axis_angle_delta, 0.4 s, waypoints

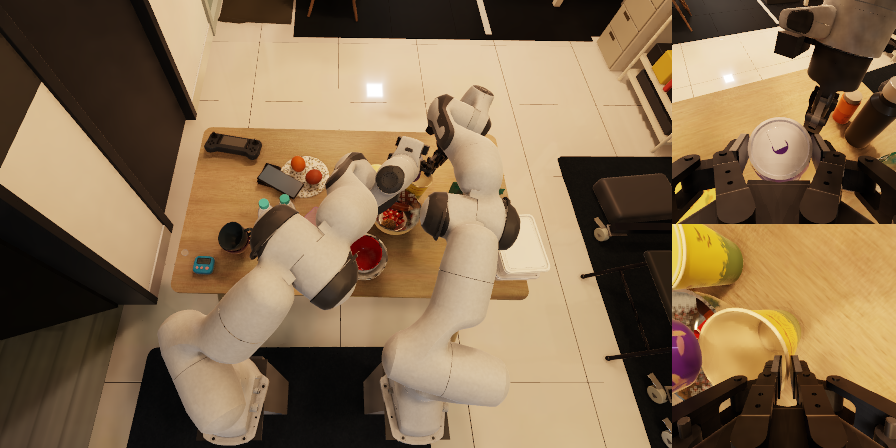R 697 -370 120, -25 30 -92, 59 -71 -39, 9. L 643 -279 255, 66 -37 -66, -44 -90 6, 53. Camera -97 -11 1257, 45 -2 -89, 0 -100 2

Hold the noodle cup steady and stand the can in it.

right position: 0.0 0.0 0.0; gripper: 0.9
left position: 0.5 -2.5 -2.3; rotation: -0.42 -0.70 0.57 1.2; gripper: 5.3
